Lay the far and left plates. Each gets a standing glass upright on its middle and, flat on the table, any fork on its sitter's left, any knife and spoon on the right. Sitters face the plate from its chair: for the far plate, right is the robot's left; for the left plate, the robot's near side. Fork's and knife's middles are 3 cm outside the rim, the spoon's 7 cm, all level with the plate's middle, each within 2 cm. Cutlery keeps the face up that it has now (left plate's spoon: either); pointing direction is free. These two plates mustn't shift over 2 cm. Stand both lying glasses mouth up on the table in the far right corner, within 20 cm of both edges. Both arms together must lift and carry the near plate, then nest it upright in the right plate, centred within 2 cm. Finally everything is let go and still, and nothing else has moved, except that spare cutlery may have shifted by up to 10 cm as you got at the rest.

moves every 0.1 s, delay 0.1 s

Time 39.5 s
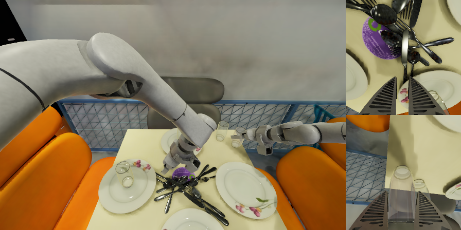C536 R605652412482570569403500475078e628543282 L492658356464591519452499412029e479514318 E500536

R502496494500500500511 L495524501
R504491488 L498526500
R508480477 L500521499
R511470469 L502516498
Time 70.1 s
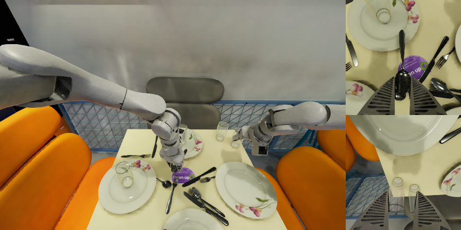C536 R594639388508584554401500515066e630534278 L504654358509598518589500454037e436516323 E500536

R461511478487521503488 L445496538500485499500
R462514478487521504488 L447501543500484500500
R462515479487521505488 L451505546500485500500
R464517478488522506488 L457511550500486500500
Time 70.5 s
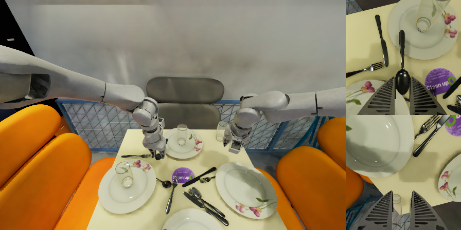C536 R579643379516593532411499546045e621534294 L483653375506598520596500474037e428515320 E500536

R464519478489523507488 L461516551500486500500
R465522477489523509493 L468521548500487501500
R466524476489522509500e479509516 L472524544499488500500
R470523478491520509500e483508512 L484528527499493500500
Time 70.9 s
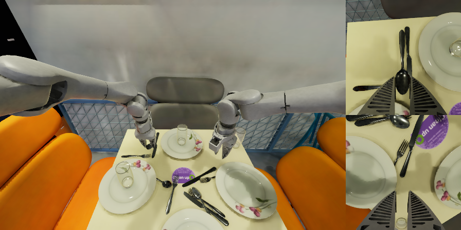C536 R564650370511599512431499573031e612538303 L468659397501598521600500493037e434522323 E500536

R472519485494518508500 L493531511499497500500
R478515488495514506500 L499526502e512524501
R484513489496510505500 L499519499e505517500
R491508494498505503500 L499513495
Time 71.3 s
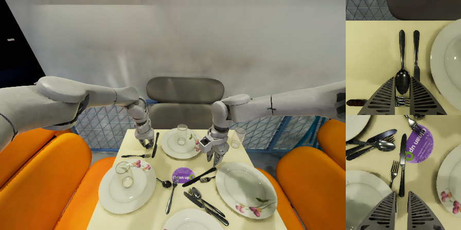C536 R554657364502600502450500587031e608542306 L465668403501598521600500498037e444532325 E500536

R497504498 L500505497
hold
hold
R498500500
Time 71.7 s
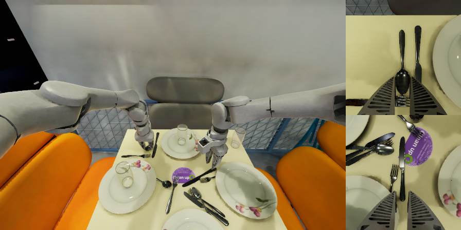C536 R553659363500600500452500588031e608543306 L465670402501598520600500498037e444534325 E500536

R498500500
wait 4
R499514499 L500500501501500500514
R499527498 L500500501500500500510
R500531496 L499490501500500500505
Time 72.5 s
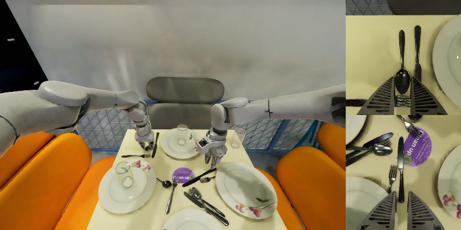C536 R552662363500600501453499588031e607545306 L465670402501598520600500498043e443533325 E500536

R501528497 L501482499
R502521498 L501473500
R502516498 L500467502
R502509498 L500478502
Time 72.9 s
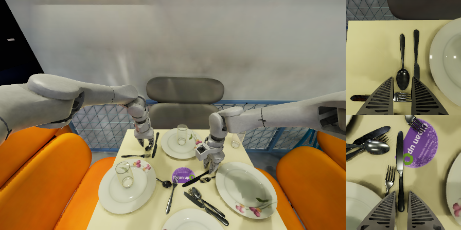C536 R551671363499600500453499588031e604550307 L465663402501598520600500498046e440529325 E500536

R502504498 L500492500
R503502499 L500499498
R503502499
R502502499
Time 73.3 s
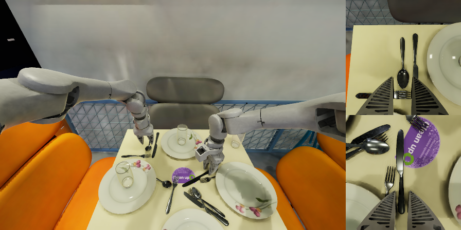C536 R551672363499600500453499588031e604551307 L465659402501598521600500497046e438526324 E500536

hold
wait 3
R501500500500500500495
R501500500500500500495
R500500500500500500494
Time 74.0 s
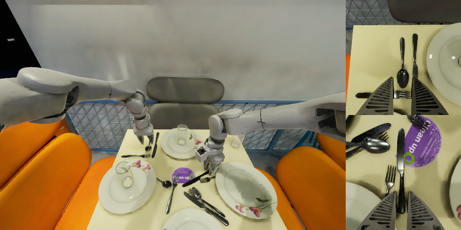C536 R552672363500600500453500588027e604551307 L465659402501598520600500498046e438526324 E500536

R500500500500500500494
R501500500500500500494
R500500500500500500494
R500500500500500500494
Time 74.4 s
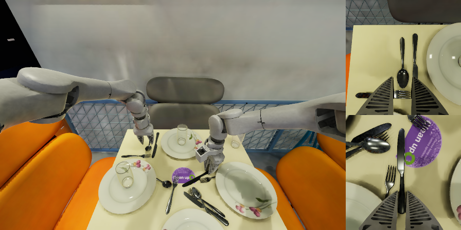C536 R552672363500600500453500588018e604551307 L465659402501598520600500498046e438526324 E500536

R500500500500500500494
R500500500500500500494
R500500500500500500495
R500500500500500500495
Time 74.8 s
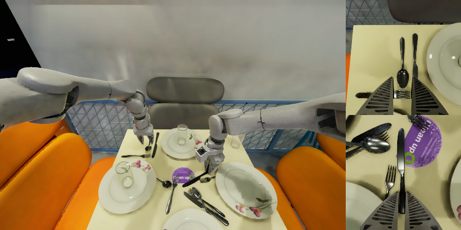C536 R552672363500600500453500588015e604551307 L465659402501598520600500498046e438526324 E500536

R499491500500500500507
R497482501
R498472502
R498466502
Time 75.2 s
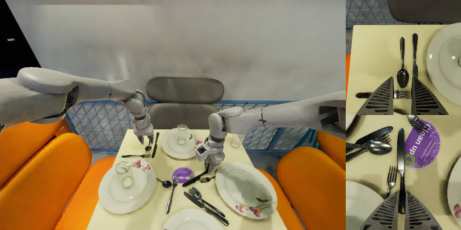C536 R551669362500600500452500588015e605549307 L465659402501598520600500498046e438526324 E500536

R499476503
R499490503
R499497501
R499497501
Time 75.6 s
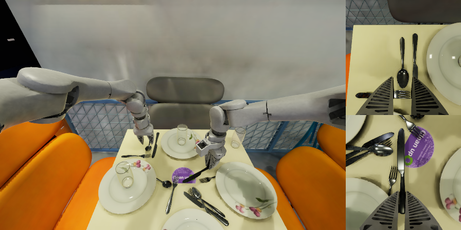C536 R551662363500600501452500588015e606545307 L465659402501598520600500498046e438526324 E500536

R498497500
R498498500
R499498501
hold
hold
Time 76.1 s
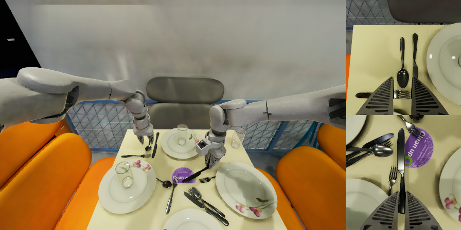C536 R551661363500600500452500588015e606545307 L465659402501598520600500498046e438526324 E500536

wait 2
L509498490502499499495
L518496479504498498495
L526492472507497496494
L531489468509496495494
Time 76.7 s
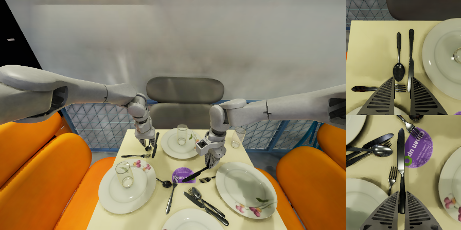C536 R551661363500600500453500588015e606545307 L469659395502597524600499499040e430524322 E500536

L532489464510496493494
Re499493502 L530489463510497493494
Re499492503 L527492460509498492494
R500500502 L527493458509499490494
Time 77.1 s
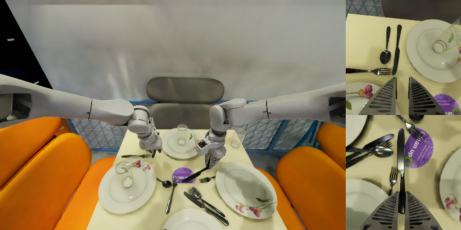C536 R551661363500600500453500588015e606544307 L482655380509593536599490502029e414524315 E500536

L524494456509500488494
R501502499 L522495454510501487494
R501502499 L519495453510503485500
L517496450510505482500
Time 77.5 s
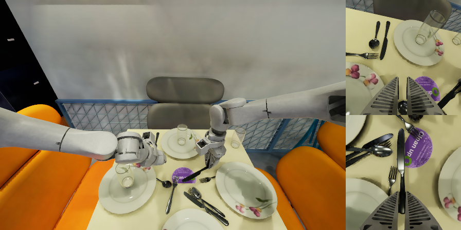C536 R551661363500600500452500588015e606543308 L491652362525584548596473496020e401531305 E500536

R480496493500503500500 L510497451510507480500
R461492486500505500500 L505499450510508479500
R444489481501507500500 L497500454510509479500
R439490476500508500500 L491503455510511480500
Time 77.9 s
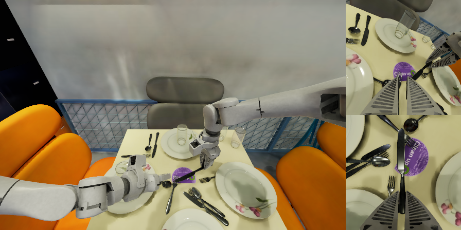C536 R541659360500600501458499591015e601544310 L498650341556563554582448477020e387541285 E500536

R437492472500508500500 L487506456510511481500
R438494470500508500500 L487507453509511481500
R439497465499508499500 L488507449506510483500
R440498463499508499500 L490508447504508485500
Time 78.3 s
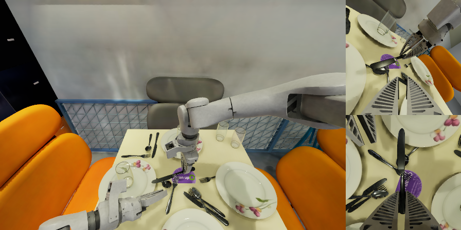C536 R515655350500600501470499595015e585548316 L495650323579536549558431457020e384549275 E500536

R442501459499508500500 L491507447501504487500
R444504456499509500500 L491507446498501489500
R449508450499509499500 L490506446494497492500
R449506453501508499500 L489507446491494495500
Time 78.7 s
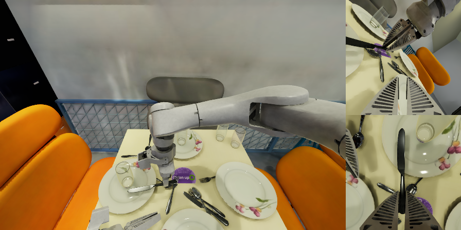C536 R495655337500600500481500598015e566554318 L491651305587522545544423454020e387559274 E500536

R449507450502509499500e439488491 L488507447485489497500
R446510441502510499500e438499483 L487506449482486499500
R445515438502510499500e440512475 L486505451481485500500
R445519436501510500500e442519469 L486506453480486500500
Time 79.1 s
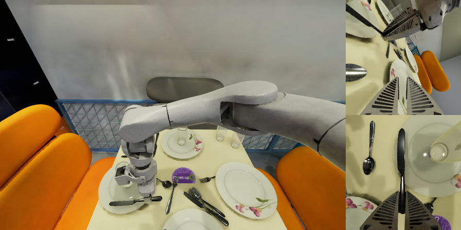C536 R477659319500600500493500600015e546552315 L484655282579530553546413480020e386564264 E500536

R460527450500507500500e459518473 L490510462484489500500
R478531472500503500500e476513481 L493513473488491500500e504512494
R491523490 L499512485493496499500
R496515495 L504509496
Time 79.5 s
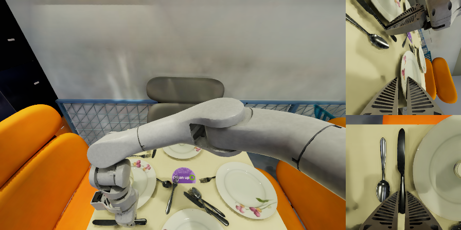C536 R464669305500600501501499600015e532557308 L480660268570542557548412506020e386566258 E500536

R499508498 L503505501
R500503498e499497500 L502501499
Re499496501
hold
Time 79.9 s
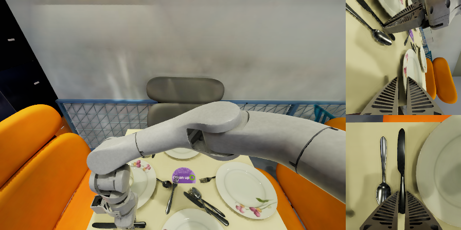C536 R463672304500600501501499600015e531558307 L481662267571543556547412508020e387568259 E500536

L500499502
R501501498 L500499502
hold
hold
hold
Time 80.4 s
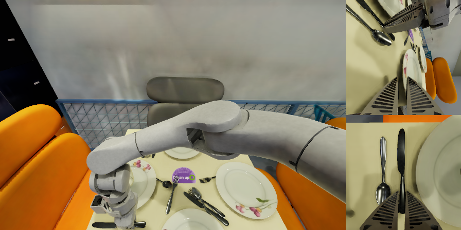C536 R463672304500600501501499600015e531558307 L481662267571542556547412507020e387568259 E500536

hold
R500499500500500500514
R500499500500500500512
R500492501500500500507
R500485501
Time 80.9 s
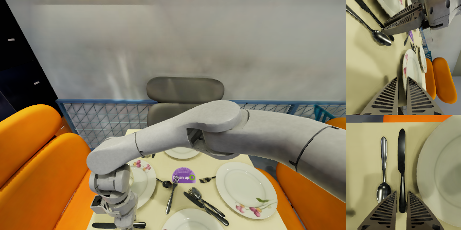C536 R463671303500600500501500600025e532556308 L481661267571542556547412507020e387568259 E500536

R507474510501492503500e515471519
R516467517501485505500e530458529
R528475531500475508500
R535487536499468510500
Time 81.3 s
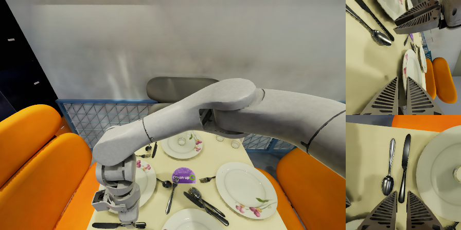C536 R467662305495600499485500599026e540547314 L481661267571542556547412507020e387568259 E500536

R543492536496464511500e577455524
R545490535494461512500e577457515
R545489535492461511500e567471506
R540489533491464510500e551491499
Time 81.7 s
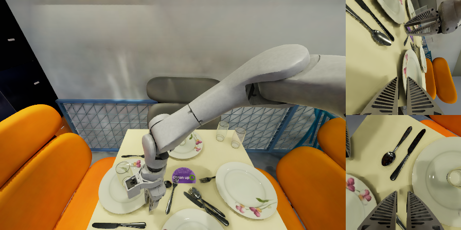C536 R479661316485598491447499585026e562534322 L481661267571542556547412507020e387568259 E500536

R527493525494477506500
R527496524494478505500
R517498515496485503500
R521500518495482504500
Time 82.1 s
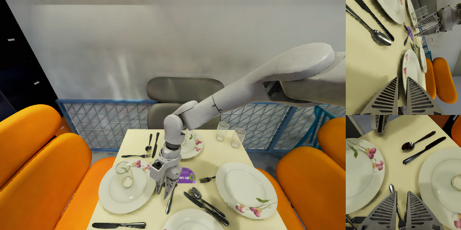C536 R492658326482595474418500557026e575533321 L481661267571542556547412507020e387568259 E500536

R522500517494479503500
R520500517494481503500e486534496
R508501508497490502500
R501503502
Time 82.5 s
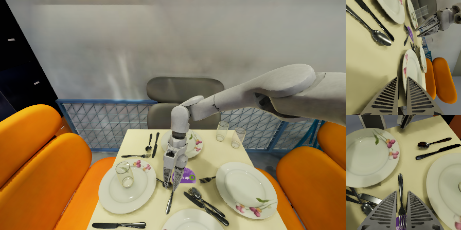C536 R501657332487592463406500534026e573542320 L481661267571542556547412507020e387568259 E500536

hold
hold
hold
R500514500500498500500
R502527499500496500500
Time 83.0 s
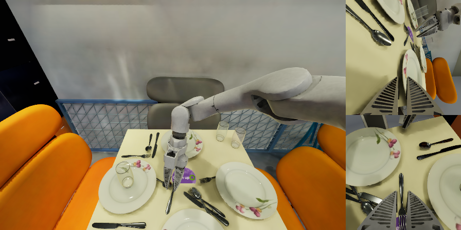C536 R502658333487592462405500532026e572545320 L481661267571542556547412507020e387568259 E500536

R501529496499497500500
R500526497
R500520498
R500515497
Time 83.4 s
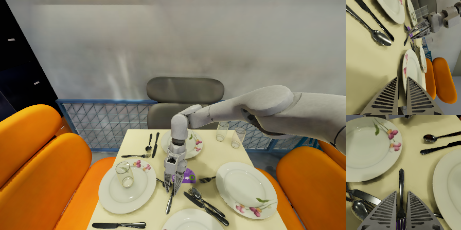C536 R502668333488591461404500529026e568553318 L481661267571542556547412507019e387568259 E500536

R500508498
R500503499e498497501
Re499496502
R499499502
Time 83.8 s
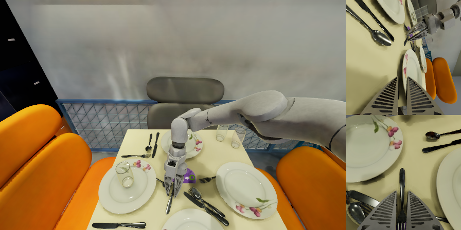C536 R502671332489591461404500529026e566556317 L481661267571542556547412507019e387568259 E500536

hold
hold
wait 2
R500500500501499500495
R500500500501499500495
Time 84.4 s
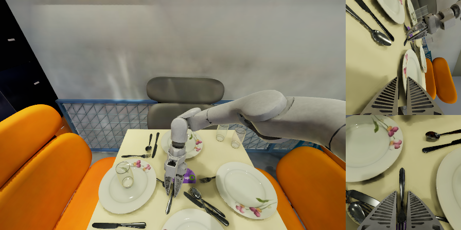C536 R502671332488591461404500528025e566555317 L481661267571542556547412507019e387568259 E500536

R502501501500500500494
R502501501500500500494
R501501498500500500494
R501500498500500500494
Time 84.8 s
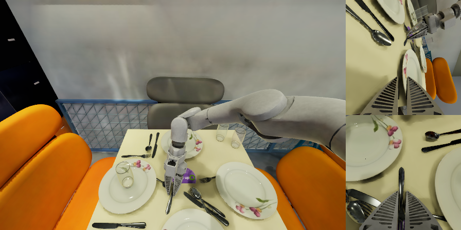C536 R502671332488591461404499528015e566555317 L481661267571542556547412507019e387568259 E500536

R501500502500500500495
R500500502500500500495
R499500499500500500495
R499500498500500500495
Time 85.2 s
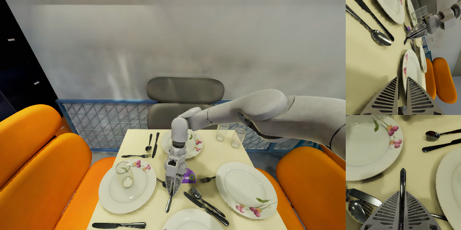C536 R503671332488591461404500528009e566555317 L481661267571542556547412507019e387568259 E500536

R499500500500500500495
R500500502500500500507
R500491501
R500482498
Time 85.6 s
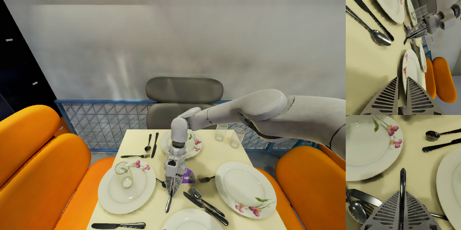C536 R502671332489591461404500528009e567554318 L481661267571542556547412507019e387568259 E500536

R500472502
R500467503
R499478504
R498490504
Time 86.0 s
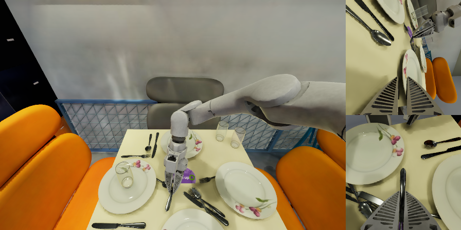C536 R503662331489591461404500527009e570547319 L481661267571542556547412507019e387568259 E500536

R498497501
R498497501
R498497501
R498498501
R499499501
